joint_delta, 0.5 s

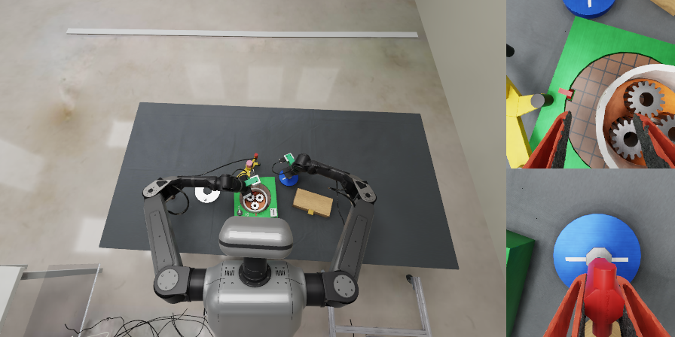R joints 26 149 -85 -22 -77 44, 505 -178 76, 18 6 -98, 41 -91 2, 22. L joints -24 153 -61 32 62 -26, 410 27 118, 20 -47 -86, -93 -37 -2, 51. Camera 78 5 1225, 37 1 -93, 3 -100 0

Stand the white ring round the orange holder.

R500500500500500500479 L467494516472504490508
